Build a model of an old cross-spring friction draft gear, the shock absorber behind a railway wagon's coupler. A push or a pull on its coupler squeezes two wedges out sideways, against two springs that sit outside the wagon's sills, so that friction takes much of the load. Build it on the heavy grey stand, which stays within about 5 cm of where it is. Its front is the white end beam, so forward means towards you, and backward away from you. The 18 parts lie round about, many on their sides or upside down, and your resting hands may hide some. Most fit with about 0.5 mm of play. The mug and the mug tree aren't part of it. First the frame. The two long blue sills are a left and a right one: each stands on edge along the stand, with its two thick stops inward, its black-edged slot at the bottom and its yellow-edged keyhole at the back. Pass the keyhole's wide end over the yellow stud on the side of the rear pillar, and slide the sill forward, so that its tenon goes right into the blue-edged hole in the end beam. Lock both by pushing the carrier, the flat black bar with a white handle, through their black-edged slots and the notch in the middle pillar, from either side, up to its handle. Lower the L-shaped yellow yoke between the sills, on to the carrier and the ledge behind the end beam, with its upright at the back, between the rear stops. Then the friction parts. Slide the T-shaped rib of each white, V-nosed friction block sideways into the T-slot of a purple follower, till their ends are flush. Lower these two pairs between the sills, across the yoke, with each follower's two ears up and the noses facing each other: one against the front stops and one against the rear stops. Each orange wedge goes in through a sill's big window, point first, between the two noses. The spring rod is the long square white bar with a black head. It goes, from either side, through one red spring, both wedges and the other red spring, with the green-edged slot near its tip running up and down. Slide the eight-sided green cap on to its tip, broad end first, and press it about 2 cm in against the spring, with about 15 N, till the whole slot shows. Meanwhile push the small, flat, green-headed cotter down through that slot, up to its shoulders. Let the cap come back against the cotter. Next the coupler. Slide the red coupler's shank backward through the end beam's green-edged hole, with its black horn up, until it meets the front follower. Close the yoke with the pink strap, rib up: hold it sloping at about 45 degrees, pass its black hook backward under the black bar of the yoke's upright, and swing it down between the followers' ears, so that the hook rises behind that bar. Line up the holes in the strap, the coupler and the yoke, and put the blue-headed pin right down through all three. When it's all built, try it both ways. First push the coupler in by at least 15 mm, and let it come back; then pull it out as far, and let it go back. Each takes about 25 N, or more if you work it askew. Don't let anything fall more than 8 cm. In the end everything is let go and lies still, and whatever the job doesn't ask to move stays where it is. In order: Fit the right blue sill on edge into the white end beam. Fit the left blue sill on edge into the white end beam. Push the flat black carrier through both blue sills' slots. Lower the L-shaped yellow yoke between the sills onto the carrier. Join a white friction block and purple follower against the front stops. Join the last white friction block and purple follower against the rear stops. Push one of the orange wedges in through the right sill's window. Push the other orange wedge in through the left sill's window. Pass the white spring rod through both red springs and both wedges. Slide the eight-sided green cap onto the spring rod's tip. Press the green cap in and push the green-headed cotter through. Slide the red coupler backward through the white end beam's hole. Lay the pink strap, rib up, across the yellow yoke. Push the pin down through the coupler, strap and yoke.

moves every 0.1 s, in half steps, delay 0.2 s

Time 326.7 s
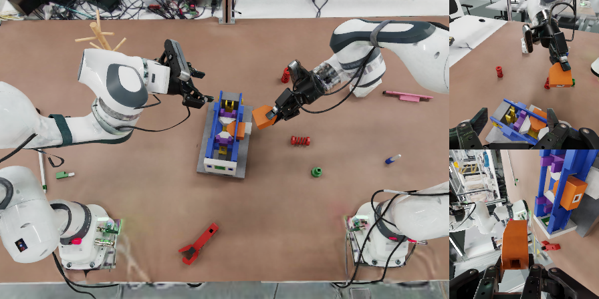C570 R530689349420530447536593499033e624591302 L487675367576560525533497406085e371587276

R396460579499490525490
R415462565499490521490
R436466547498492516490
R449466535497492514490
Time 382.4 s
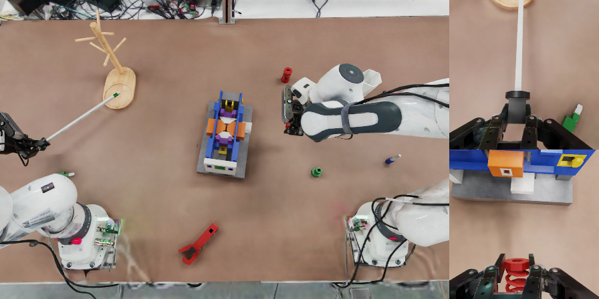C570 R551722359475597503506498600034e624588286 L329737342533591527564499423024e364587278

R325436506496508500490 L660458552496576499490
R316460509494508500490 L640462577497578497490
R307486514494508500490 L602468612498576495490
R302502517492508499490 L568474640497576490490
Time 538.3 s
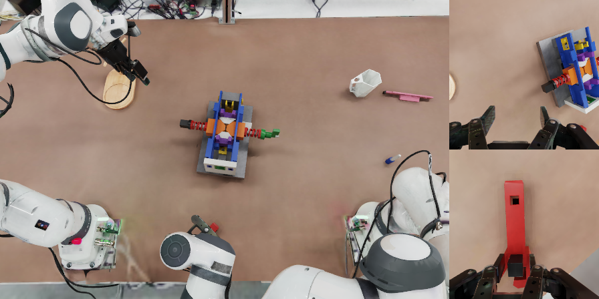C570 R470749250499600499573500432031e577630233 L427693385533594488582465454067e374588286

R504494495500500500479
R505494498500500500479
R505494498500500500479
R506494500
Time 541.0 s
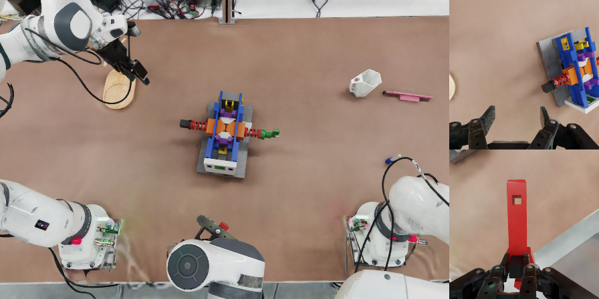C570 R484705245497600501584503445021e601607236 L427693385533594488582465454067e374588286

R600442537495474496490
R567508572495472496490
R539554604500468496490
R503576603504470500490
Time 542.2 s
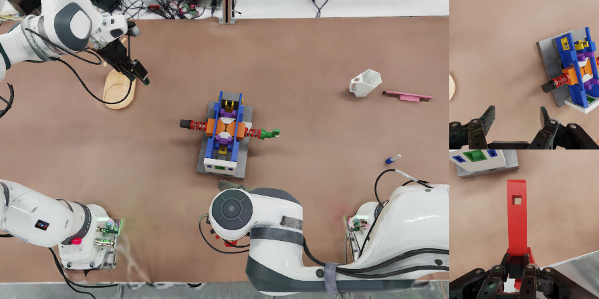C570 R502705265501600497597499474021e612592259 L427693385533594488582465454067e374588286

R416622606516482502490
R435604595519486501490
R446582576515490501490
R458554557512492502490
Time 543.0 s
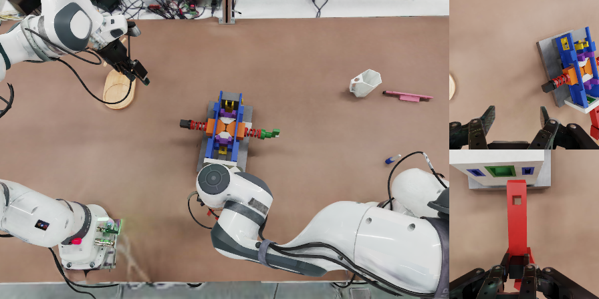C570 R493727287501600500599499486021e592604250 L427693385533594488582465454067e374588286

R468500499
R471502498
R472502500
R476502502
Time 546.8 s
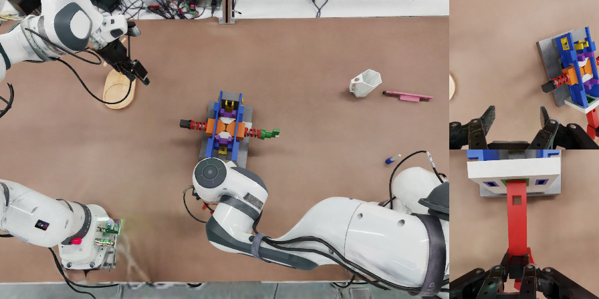C570 R489727291498600501599502486021e589606251 L427693384533594488582465454067e374588286

R500506506
R500508504
R500508504
R500506504
R500504504
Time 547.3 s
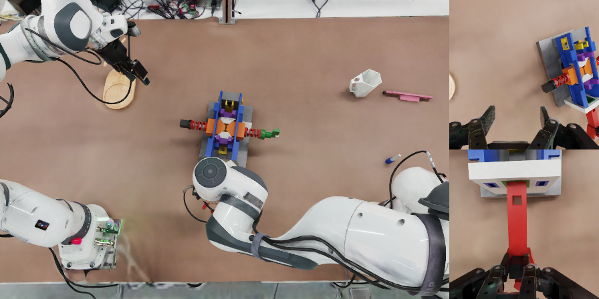C570 R489727291498600501599502487021e589606251 L427693384533594488582465454067e374588286

R502504507
R502502507
R501502509
R502502511
R503502516
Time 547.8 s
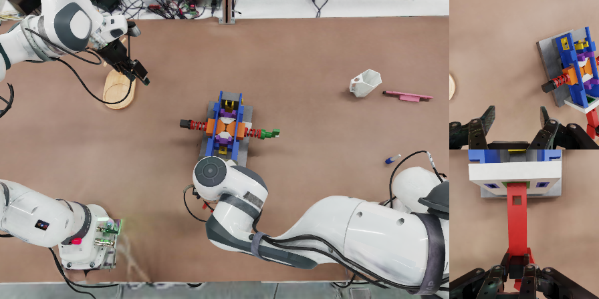C570 R489727292498600501599502487021e589606251 L427693384533594488582465454067e374588286

R503502520
R504502525
R504502525
R502502518
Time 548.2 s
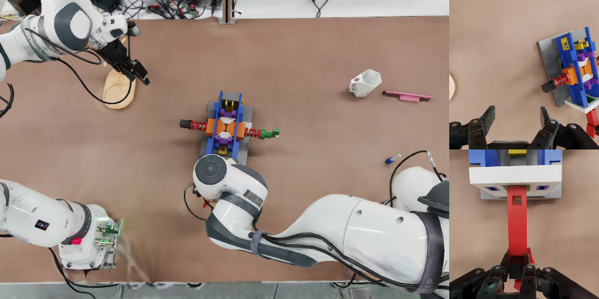C570 R489727293498600501599502488021e589606252 L427693384533594488582465454067e374588286

R503502516
R503502514
R501502513
R503502514
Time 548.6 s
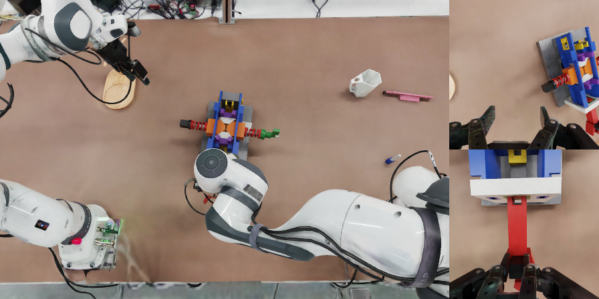C570 R490727297498600501599502487021e588606253 L427693384533594488582465454067e374588286

R503502516
R503502514
R503502516
R503502516
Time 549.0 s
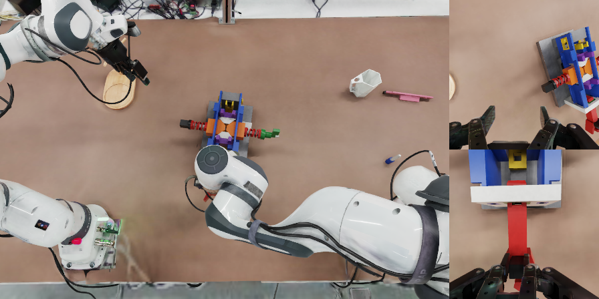C570 R490727299498600501599502487021e588606254 L427693384533594488582465454067e374588286

R503502516
R503502516
R502502518
R501502515
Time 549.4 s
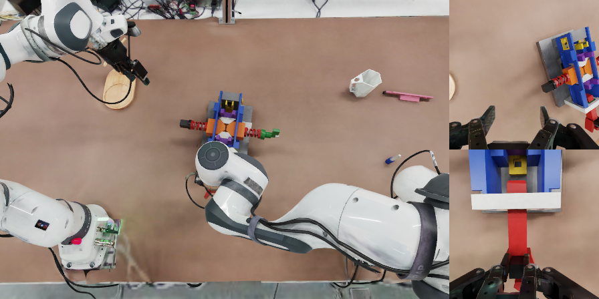C570 R491727301498600501599502487021e587606254 L427693384533594488582465454067e374588286

R503502516
R502502518
R503502516
R502502518
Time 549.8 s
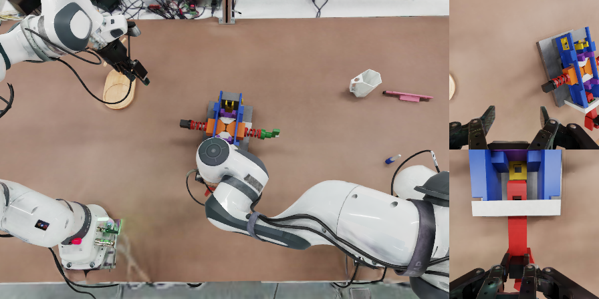C570 R491727303498600501599502488021e587606255 L427693384533594488582465454067e374588286

R501502520
R501502520
R502502524
R503504527
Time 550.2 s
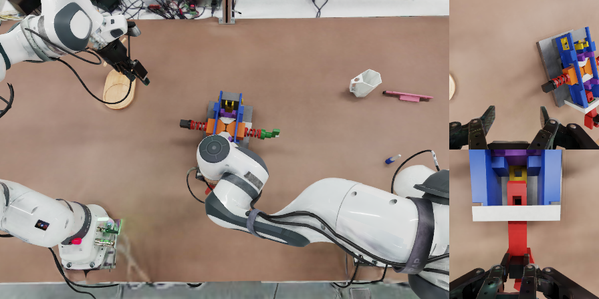C570 R491727305498600501599502488021e587606256 L427693384533594488582465454067e374588286

R503504527
R502504529
R503504531
R503504531
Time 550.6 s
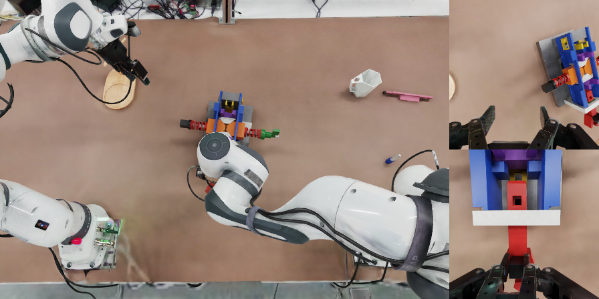C570 R491727307499600501599502488021e587606256 L427693384533594488582465454067e374588286

R503504533
R504504536
R503504533
R503504533
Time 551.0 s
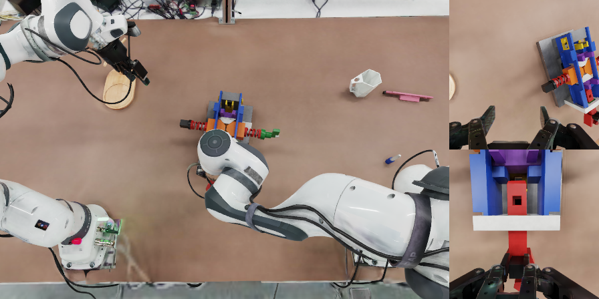C570 R492727309499600501599501489021e586606257 L427693384533594488582465454067e374588286

R503504533
R504504536
R503504539
R503504537e487514495
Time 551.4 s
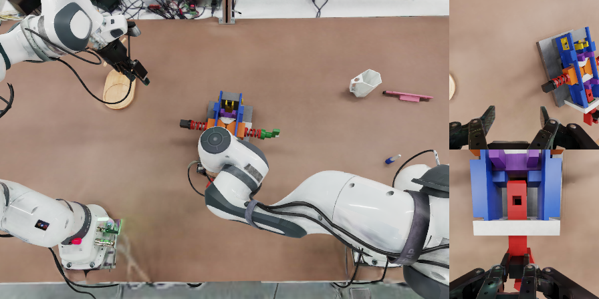C570 R492727310499600501599501489021e586606258 L427693384533594488582465454067e374588286

R503504539503504499490e485514494
R504504542
R504504542504504500490
R504504546507504498490
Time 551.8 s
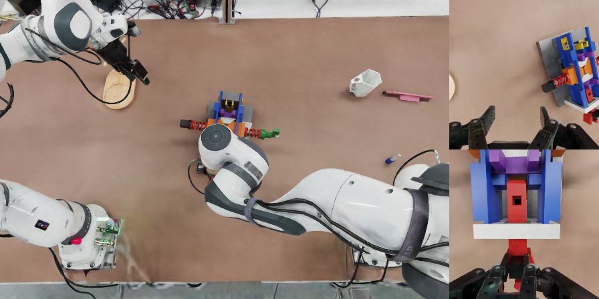C570 R492727311499600500599501489021e586606258 L427693384533594488582465454067e374588286

R502506546507504498490
R503506537
R501504537
R502504535
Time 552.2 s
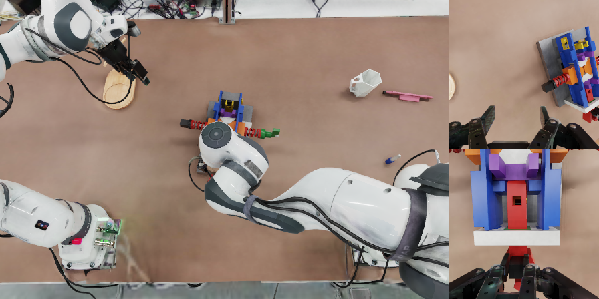C570 R492727313499600501599502488021e585606258 L427693384533594488582465454067e374588286

R502506535
R502506535
R502504535
R501506537
R502506535
R502506535
R501502515502502501490
R498498495499500502490
R499498497499500502528
R499498497499500502528
R499494497500500500528
R499492497500500500519
R500478494498500499508
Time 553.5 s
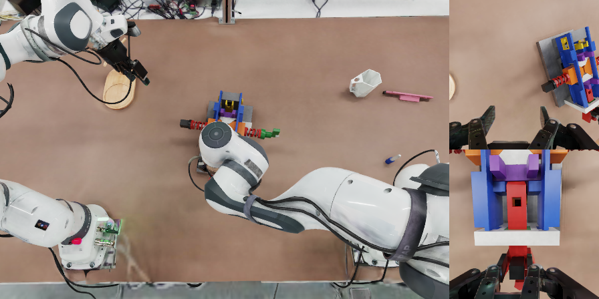C570 R492727314498600502599502488035e585606258 L427693384533594488582465454067e374588286

R503464491
R508440495
R516420497498498499500
R539410527499494497500
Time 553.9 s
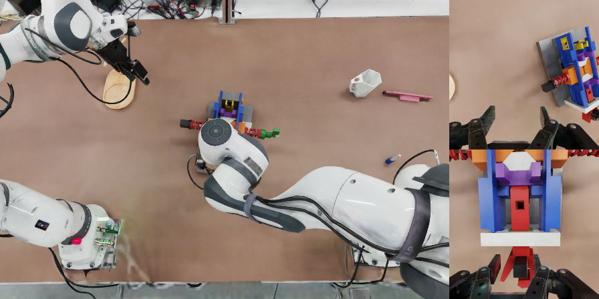C570 R491723315498600502599502488049e587605258 L427693384533594488582465454067e374588286

R563408555499490497500e567448533
R587420587499486497496
R606434607499480497500
R619454612499474497500
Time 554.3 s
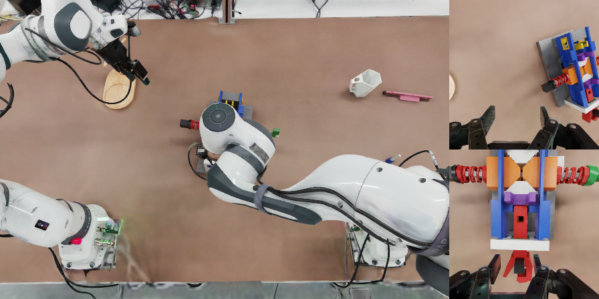C570 R495710322498600505600502492049e592601261 L427693384533594488582465454067e374588286

R623468607497470497500
R622480592497470497500
R618490579496468499500e583462558
R596500552496472500500e564474534
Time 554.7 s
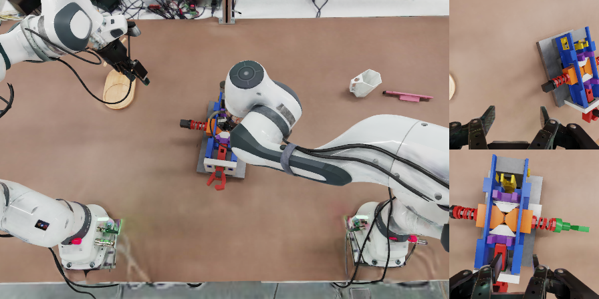C570 R514699347501600510600499505045e603594269 L427693384533594488582465454067e374588286

R575508534497474501500
R587510542503472499500
R608506559508466496500
R634504575510462495500
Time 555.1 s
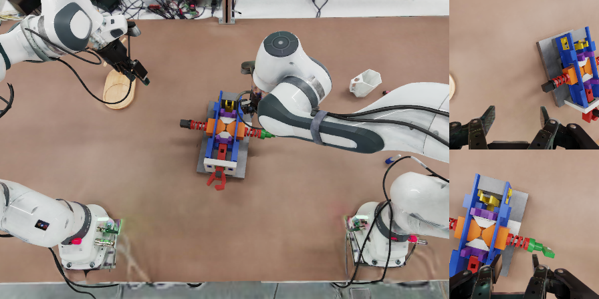C570 R527697357499600507599499516045e611590275 L427693384533594488582465454067e374588286

R651500583513462494500
R656498579514462492500
R657498571515462493500
R658498564515460493500
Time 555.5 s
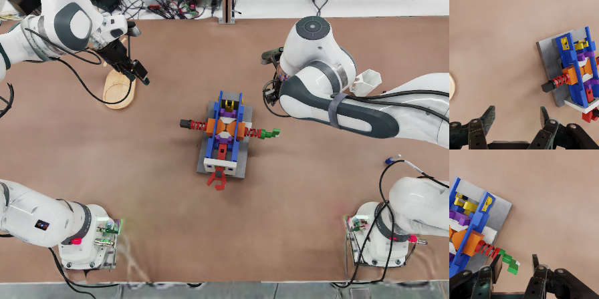C570 R550696372501599510593496538045e615589273 L427693384533594488582465454067e374588286

R660500559514460492500
R661502555514460492500
R659506554512460491500
R660510552512458491500e526496493
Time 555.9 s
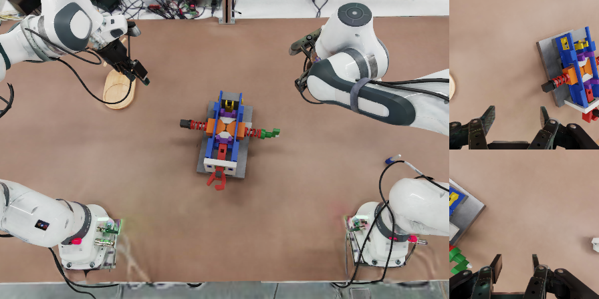C570 R571696384502599515584490554045e617589271 L427693384533594488582465454067e374588286

R662512553512458490500
R665516550511458487500
R661522549511458487500
R658532545509458488500
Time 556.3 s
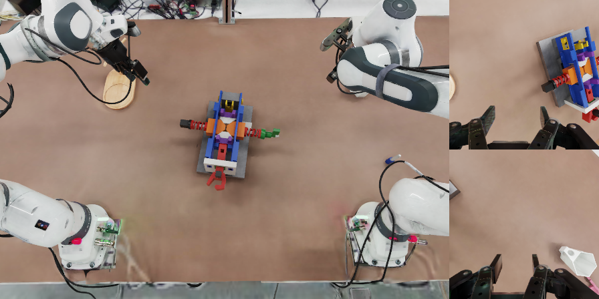C570 R597695394502598521571484569045e620588272 L427693384533594488582465454067e374588286

R657540547507460488500
R661552544507462488500
R661558542507462488500
R660568533504464489500
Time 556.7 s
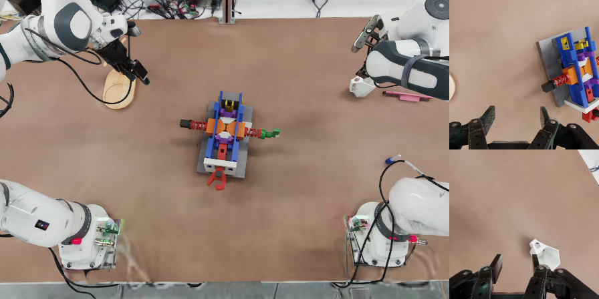C570 R622697402503596527554475581045e625587275 L427693384533594488582465454067e374588286

R659576524504464489500
R655586512504466489500
R651594502504468489500
R643604493504472489500
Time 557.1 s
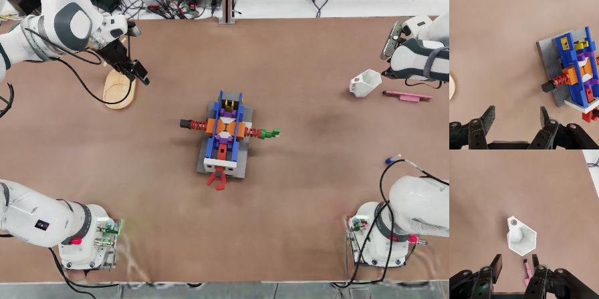C570 R649704407504595531537470588045e632587284 L427693384533594488582465454067e374588286

R638608489505474491500
R623604490505478493500
R609600493504482495500
R578588503501488496500
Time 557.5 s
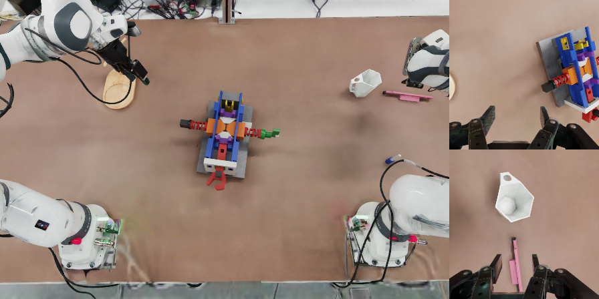C570 R673717407505594534521466592045e640589295 L427693384533594488582465454067e374588286

R550578514501492498500
R521566523
R504558525
R492542521
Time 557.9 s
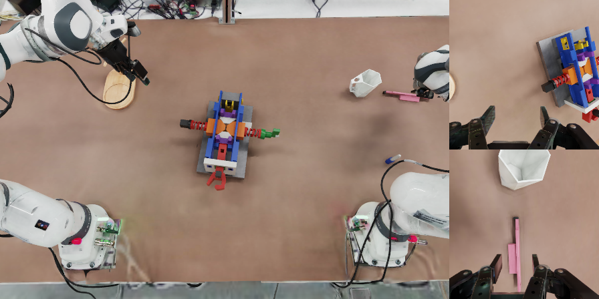C570 R687729405506594534513465593045e647593305 L427693384533594488582465454067e374588286

R488526515
R488514509
R488508504
R489506502
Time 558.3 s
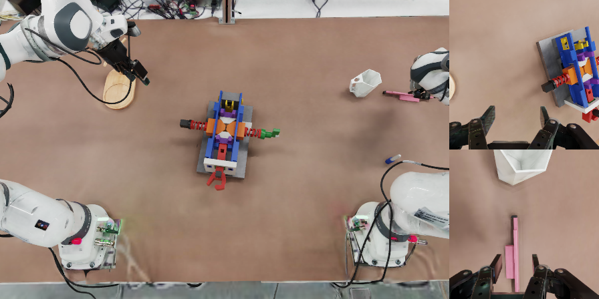C570 R688734408506594534513465593045e650595311 L427693384533594488582465454067e374588286

R487508500
R490508498
R494508498
R498508495
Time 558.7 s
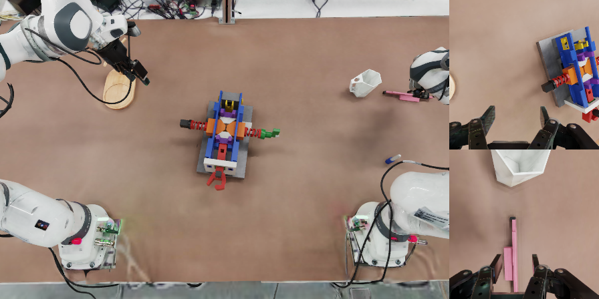C570 R687734409505594535513465593045e650596311 L427693384533594488582465454067e374588286

R500506496
R500502496
R500500496
R499498497
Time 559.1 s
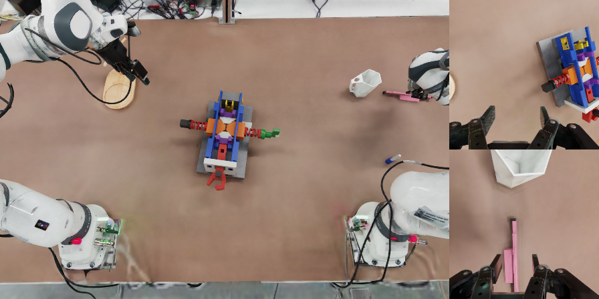C570 R687735409505593535513464593045e651596312 L427693384533594488582465454067e374587286

R499496497
R499496497
R499496497
R499496497
R499496497
R498496499
R498496499
R498496499
R501496498
R501496498
R501496498
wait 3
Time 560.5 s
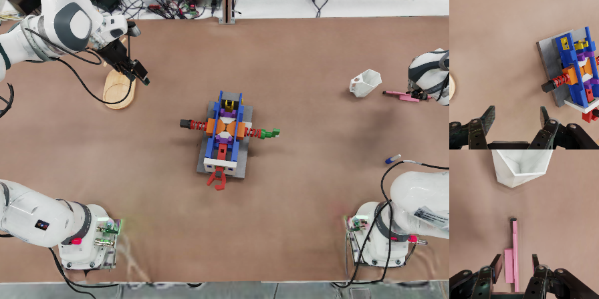C570 R687735408505593535513464592045e651596312 L427693384533594488582465454067e374587286

hold
hold
R496532499504500500479
R492562497507502498479
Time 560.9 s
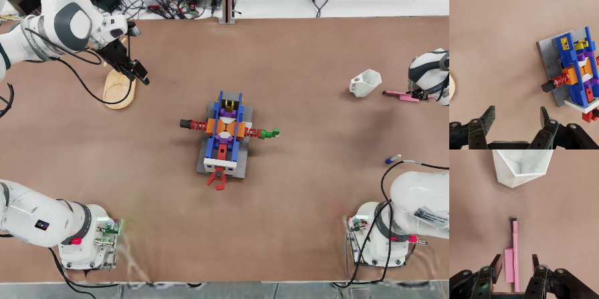C570 R687735408505593535513464592045e651596311 L427693384533594488582465454067e374587286

R495580507505502498480
R500594517503500499495
R504588529
R508576537
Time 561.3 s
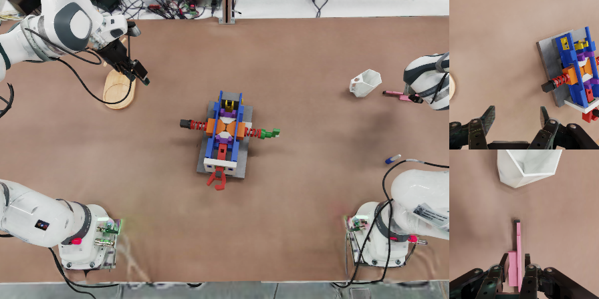C570 R686741406507592537513462592024e654598314 L427693384533594488582465454067e374587286

R508562541
R508550541
R507544539
R506540536
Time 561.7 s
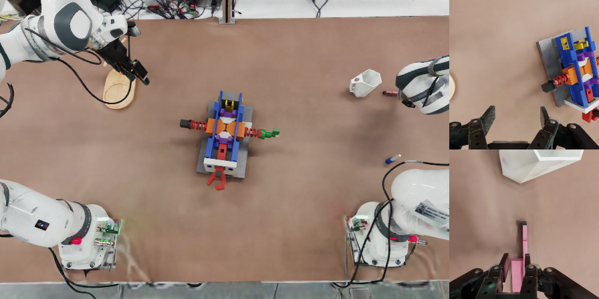C570 R686749408506593537513462592024e658603320 L427693384533594488582465454067e374587286

R505538534
R503538531
R502536529
R502534529
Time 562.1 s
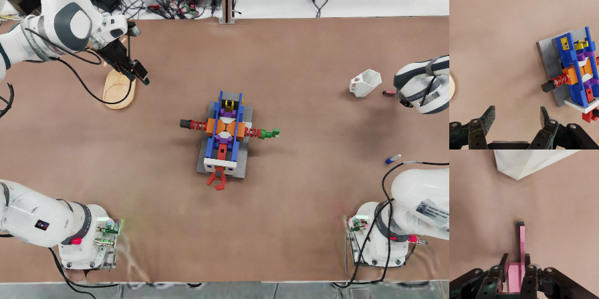C570 R687752410506593537514462592024e660606323 L427693384533594488582465454067e374587286

R501530526
R502526524
R500524523
R501522522
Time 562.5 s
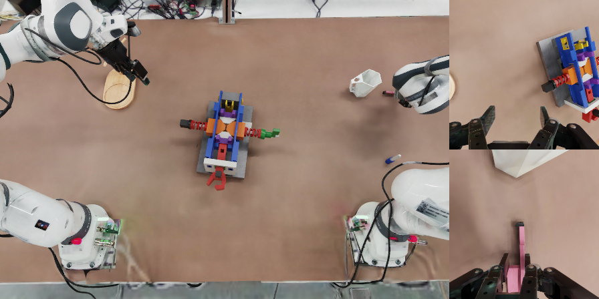C570 R687754411506593537514462591024e661607324 L427693384533594488582465454067e374587286

R501520522
R499520521
R499518519
R499514515
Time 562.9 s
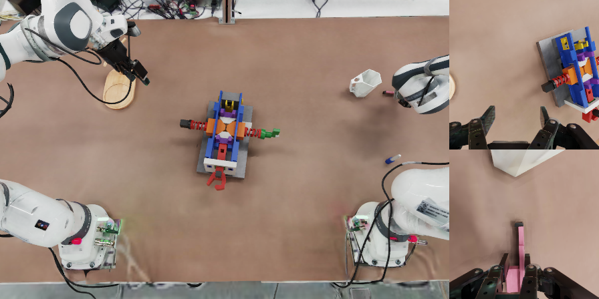C570 R687754412506592538514462591024e662608325 L427693384533594488582465454067e374587286

R499508508500500500476
R499504502499502502476
R499502497497502501478
R500500496497502501492
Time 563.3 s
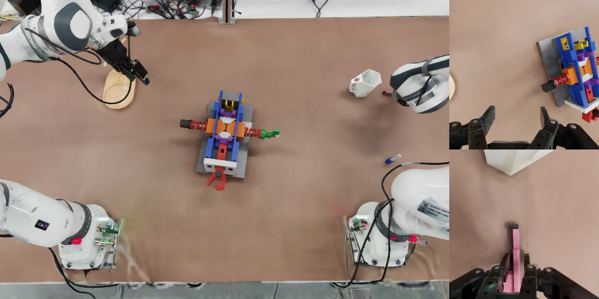C570 R687756414506592539513461591015e663610327 L427693384533594488582465454067e374587286

R500498494497502501492
R500498494499502502492
R498498493
R498498493
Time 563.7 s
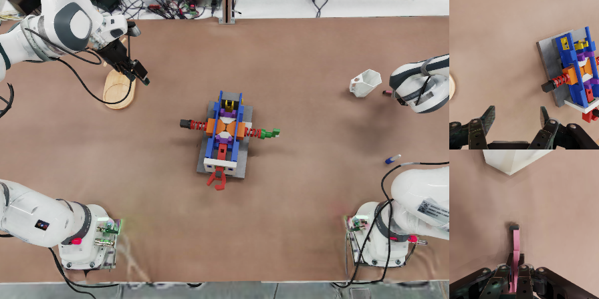C570 R687757414506592539513461591008e663610327 L427693384533594488582465454067e374587286

R498498493
R498498493
R498498493
R498498493
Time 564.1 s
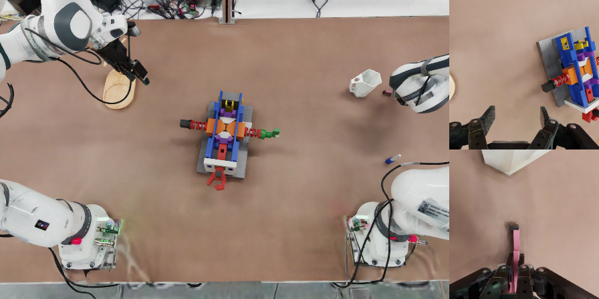C570 R687757414506592539513461591008e663610327 L427693384533594488582465454067e374587286

R498498493
R498498493
R498498493
R498498493
R498500495
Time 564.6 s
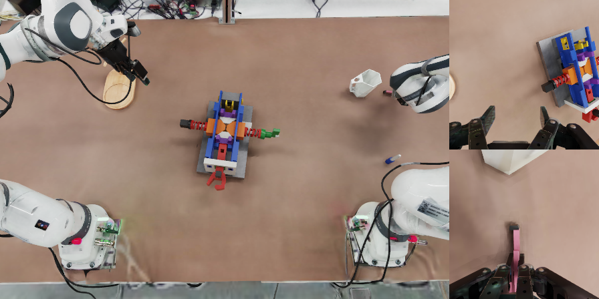C570 R687757414506592538514461591008e663610327 L427693384533594488582465454067e374587286

R497500497
R496500499
R496500499
hold
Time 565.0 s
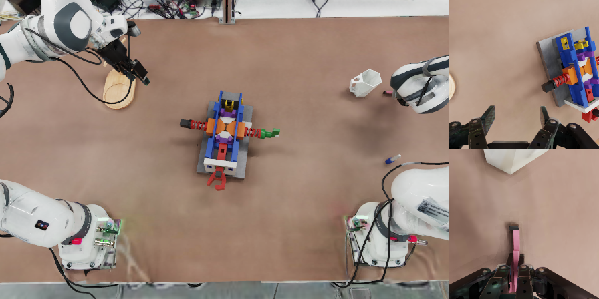C570 R687757414506592538514461591008e663610327 L427693384533594488582465454067e374587285

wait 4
R499480502 L514492497497496501500
R499462502 L529484491496492500500
R499434502 L556470486493482502481
R499406502500502500492 L578458484489474500481
R490368488496508505492 L613440477483460500481
R478340473495512509492 L634426472477448498495
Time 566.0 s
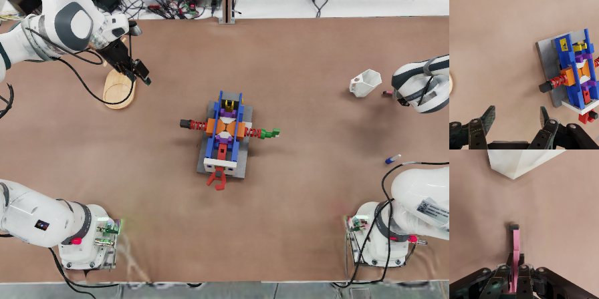C570 R686754413504593537514463592008e661607324 L430691383533594488584465459060e374587285

R460318458491518514492 L651418470472434496500
R450304445489520517492 L660414469468426495500
R442304436488524521492 L660414469463422495500
R442308432487526523492 L660416469462420494500
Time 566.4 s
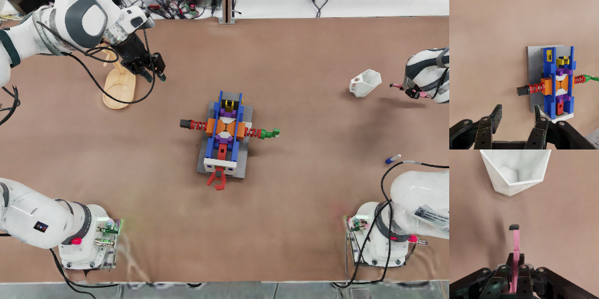C570 R681733408498595531522470593008e649595309 L449680379535593488593464491048e376587282

R441314434485530524492 L662414470460422494500
R441318436482532525492 L666416471460424494500
R437322441480532527492 L661426474462434494500
R435324446478534526492 L655438478465444496500
